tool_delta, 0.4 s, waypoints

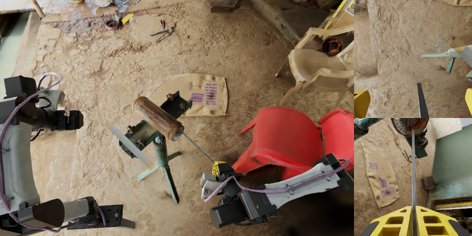R 138 705 228, -34 27 90, 26 -90 36, 3. L -396 591 342, -2 91 42, 100 0 7, 94. Camera 1583, -1 86 52, 100 1 0

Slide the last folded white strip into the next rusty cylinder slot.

R494495505501500499497 L500500500
